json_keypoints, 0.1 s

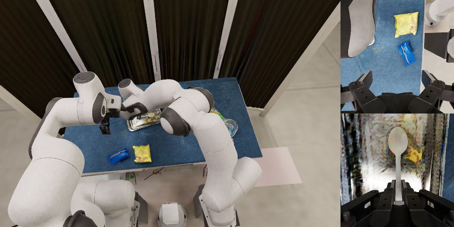R 526 151 30, -2 -7 -100, -97 -22 4, 10. L 328 248 305, 0 3 -100, -100 3 0, 85. Camera -133 -20 1099, 53 -3 -85, -9 -100 -3
{"right": {"points": [528.9, 159.1, 149.8, 540.8, 154.1, 29.6, 511.6, 147.4, 30.7]}, "left": {"points": [328.1, 244.1, 424.6, 275.2, 249.2, 304.9, 380.1, 246.4, 304.4]}}

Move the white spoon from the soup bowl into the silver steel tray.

{"right": {"points": [532.4, 161.7, 150.5, 544.9, 152.5, 31.1, 524.9, 148.0, 31.1]}}
